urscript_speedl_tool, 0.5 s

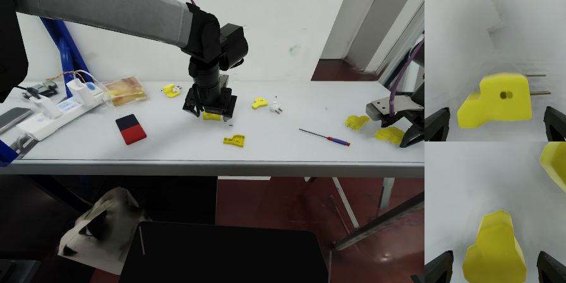R 468 318 326, 1 100 -1, 6 1 100, 68. L -6 316 405, 6 95 31, 96 2 -26, 79. Camera 338, -1 72 69, 100 2 0

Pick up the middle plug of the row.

speedl(in_tool([0.000, 0.000, 0.000, 0.00, 0.00, 0.00]), a=5) # right
rq_move(58) # right
speedl(in_tool([-0.003, 0.000, 0.000, 0.00, 0.00, 0.00]), a=5) # left
rq_move(32) # left
